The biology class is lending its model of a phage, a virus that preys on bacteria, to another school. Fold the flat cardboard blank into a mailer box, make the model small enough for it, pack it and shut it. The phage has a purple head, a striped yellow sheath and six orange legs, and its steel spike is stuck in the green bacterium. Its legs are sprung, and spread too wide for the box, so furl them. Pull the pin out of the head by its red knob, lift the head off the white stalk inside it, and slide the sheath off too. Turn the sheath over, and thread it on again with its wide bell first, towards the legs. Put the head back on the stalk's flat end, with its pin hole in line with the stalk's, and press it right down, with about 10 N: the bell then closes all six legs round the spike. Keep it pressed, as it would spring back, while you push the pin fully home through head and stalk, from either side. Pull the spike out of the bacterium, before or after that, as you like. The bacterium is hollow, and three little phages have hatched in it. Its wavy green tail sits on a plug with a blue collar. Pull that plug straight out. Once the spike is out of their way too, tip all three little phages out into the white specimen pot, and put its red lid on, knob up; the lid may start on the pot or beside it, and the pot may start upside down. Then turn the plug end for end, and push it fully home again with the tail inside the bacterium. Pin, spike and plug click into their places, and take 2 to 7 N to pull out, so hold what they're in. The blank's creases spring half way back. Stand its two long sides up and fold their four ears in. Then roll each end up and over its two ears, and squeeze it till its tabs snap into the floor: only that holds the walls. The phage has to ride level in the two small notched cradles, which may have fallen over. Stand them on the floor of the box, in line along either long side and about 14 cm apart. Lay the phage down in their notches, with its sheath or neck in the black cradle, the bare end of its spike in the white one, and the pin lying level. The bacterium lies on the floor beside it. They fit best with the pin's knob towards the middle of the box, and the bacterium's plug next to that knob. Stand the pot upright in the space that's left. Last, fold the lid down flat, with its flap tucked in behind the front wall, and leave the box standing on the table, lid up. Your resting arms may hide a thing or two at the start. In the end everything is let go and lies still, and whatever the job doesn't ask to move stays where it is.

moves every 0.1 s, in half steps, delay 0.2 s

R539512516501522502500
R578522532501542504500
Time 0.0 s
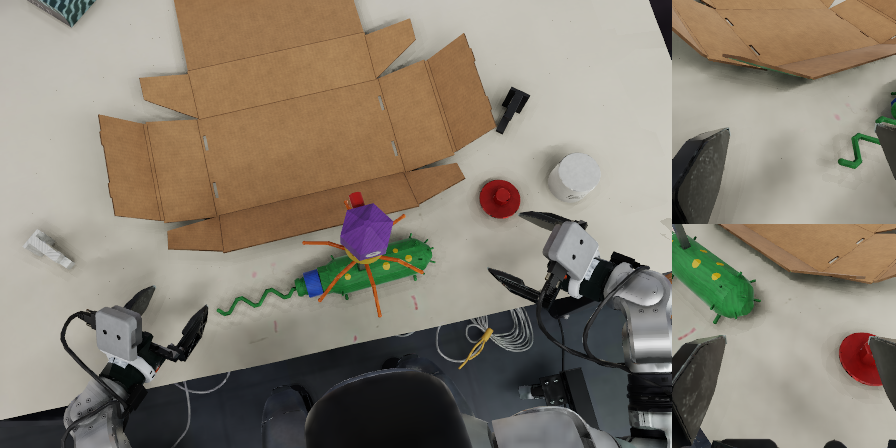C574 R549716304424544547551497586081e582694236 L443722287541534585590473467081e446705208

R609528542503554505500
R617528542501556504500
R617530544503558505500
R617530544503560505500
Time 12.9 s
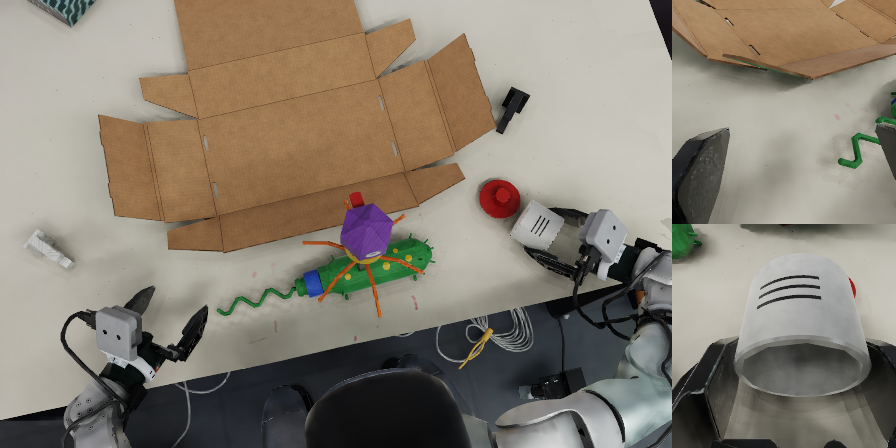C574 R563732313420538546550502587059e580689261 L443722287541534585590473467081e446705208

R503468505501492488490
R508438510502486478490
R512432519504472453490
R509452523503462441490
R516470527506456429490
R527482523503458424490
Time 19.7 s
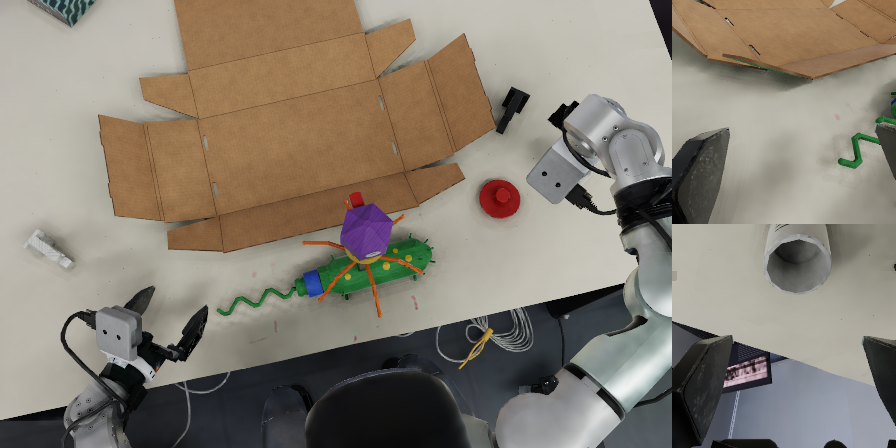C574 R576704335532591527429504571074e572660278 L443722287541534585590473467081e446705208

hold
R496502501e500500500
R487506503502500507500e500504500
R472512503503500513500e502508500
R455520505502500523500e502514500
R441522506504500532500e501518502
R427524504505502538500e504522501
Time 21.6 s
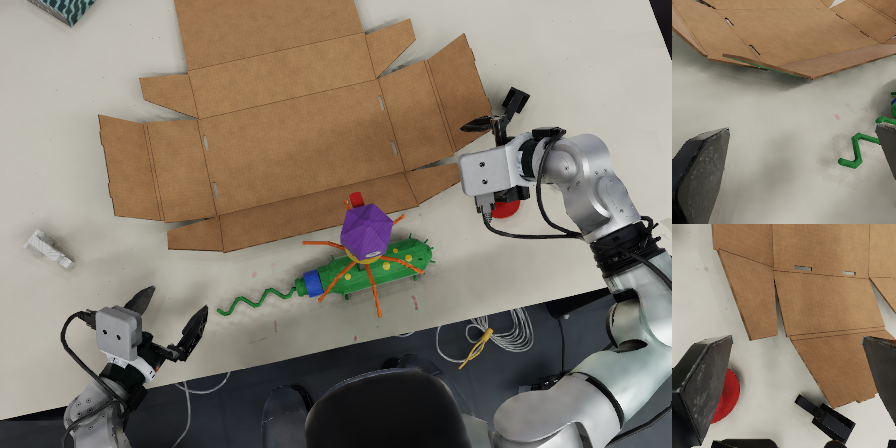C574 R536711331446577534487453587074e577678272 L443722287541534585590473467081e446705208

R515452489488544557500e520530455
R526452488487542552500e518528453
R539456485488542548500e519522451
R546462481487540542500e517518449
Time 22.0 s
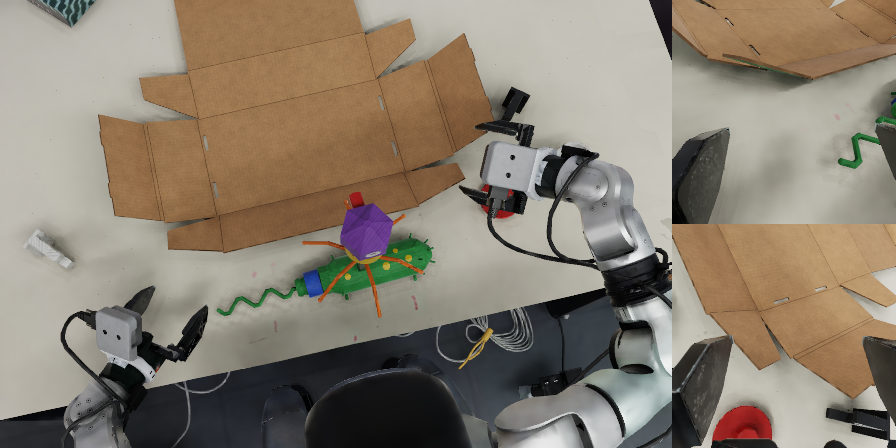C574 R537706329432559544526463589074e580684265 L443722287541534585590473467081e446705208

R550466475487538536500e515514448
R552470474488536530500e515510450
R553474470487534526500e513506450
R550476467489530520500e512502452
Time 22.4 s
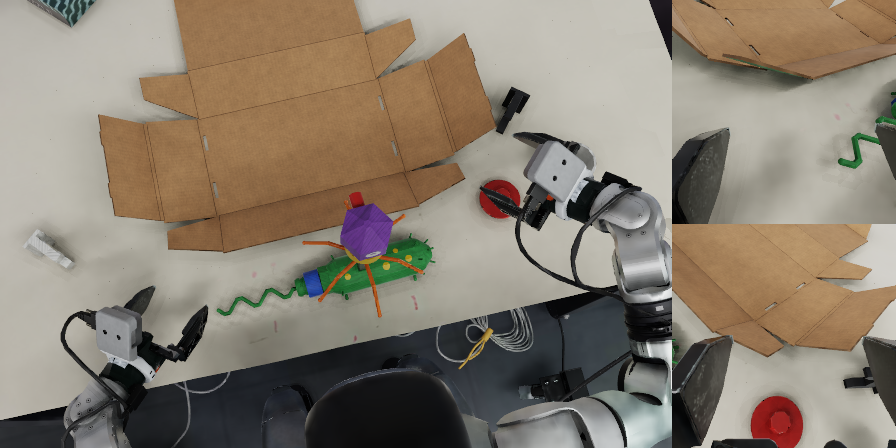C574 R545701325432547557555481581074e583687256 L443722287541534585590473467081e446705208

R546484464488526515500e510500453
R542488465489524510500e509498457
R536490466492520508500e506498460
R529492468493516504500e505496464
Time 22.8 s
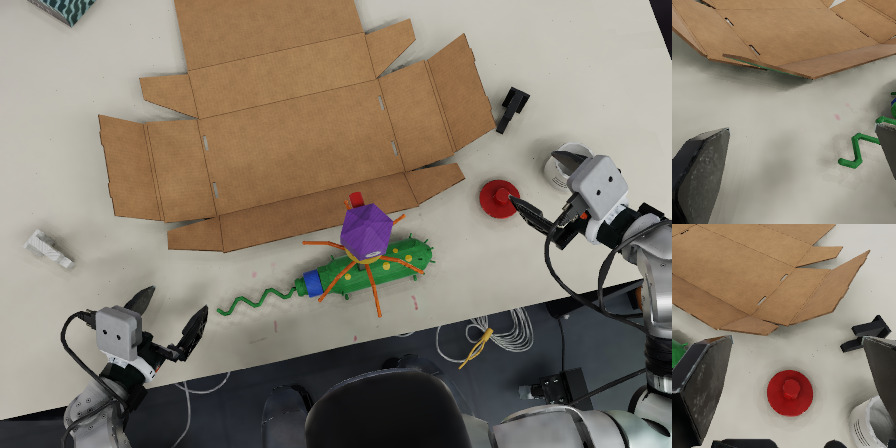C574 R554698320438543565571495570074e585688248 L443722287541534585590473467081e446705208

R523496473493514502500e503496472
R518498480494510500500e503494478
R512502485496506501500e502496486
R507504489e502496490
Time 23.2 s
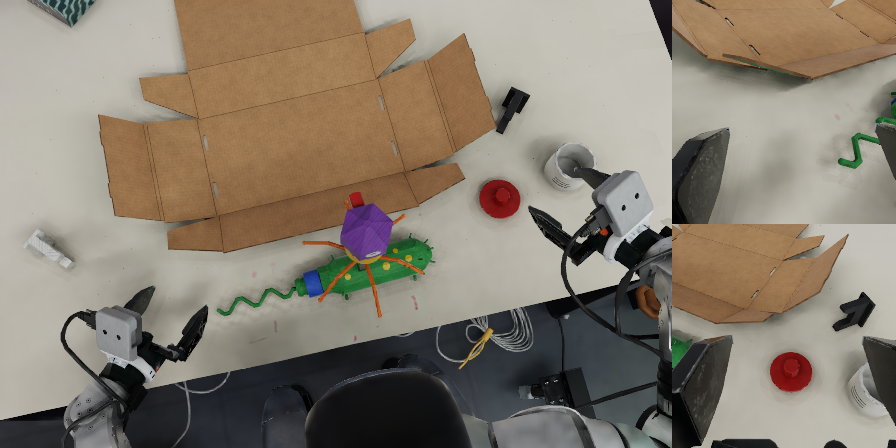C574 R559697315443544570578501563074e586688242 L443722287541534585590473467081e446705208

R502504492
R501506494
R501506496
R501506496
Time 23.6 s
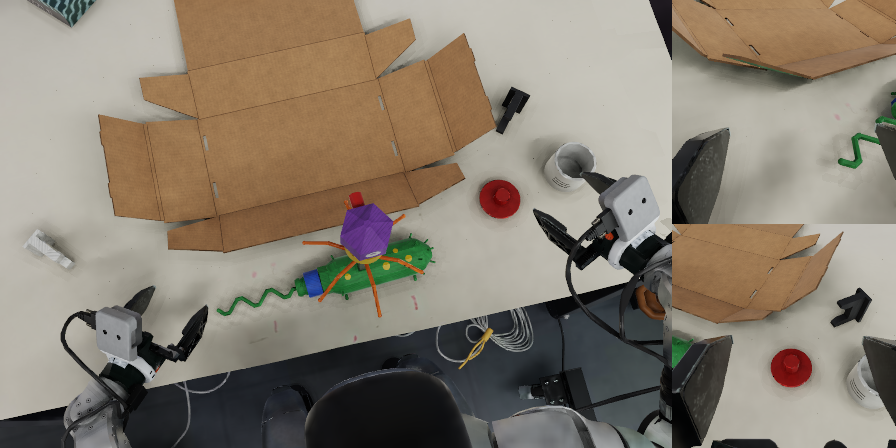C574 R560696314444543571579502561074e586688241 L443722287541534585590473467081e446705208

R501506494
R501504496
hold
hold
hold
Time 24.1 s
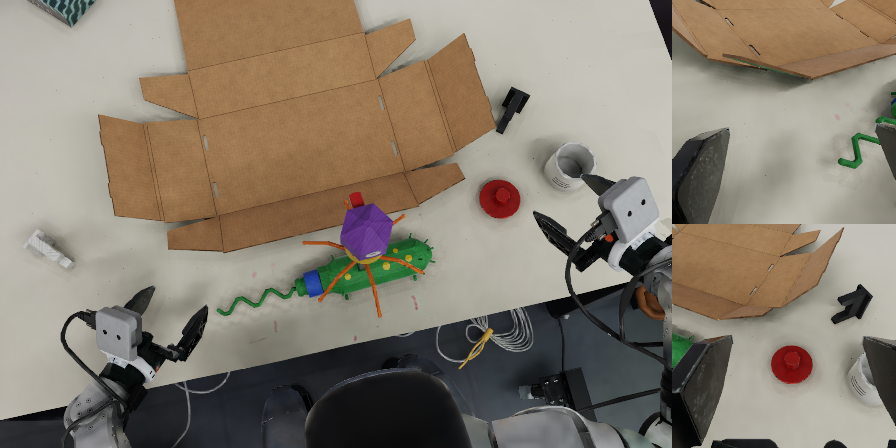C574 R561697314445544570579502561074e586688240 L443722287541534585590473467081e446705208

R472492495523486491460 L530468505504514501460
R444484492545472487460 L561438511507528504460
R422478490563462479470 L585412515511536505460
R416476489566460477490 L589408514511536505472
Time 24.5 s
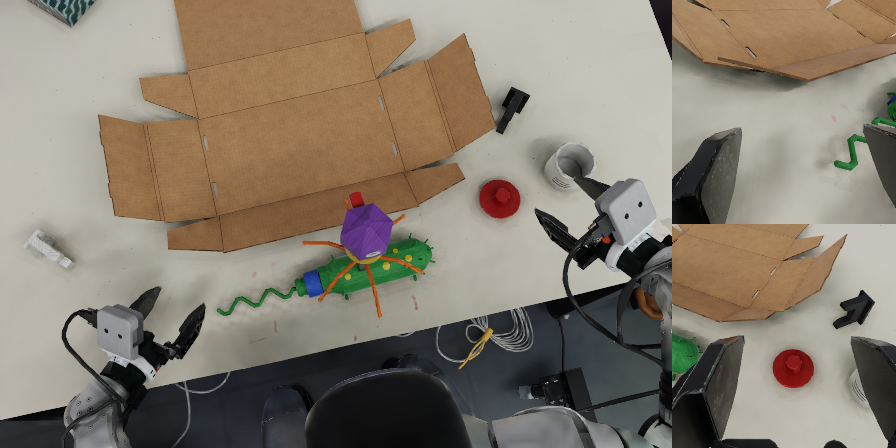C574 R558696313442540571577497564051e585689240 L445720287544533583589474463058e445704208

R413476486568458478500 L588410512510536502484
R407474485568458478500 L586410510510534502495
R407476483568458478500 L584414509507534504500
R405480482568458478500 L587416508505534503500
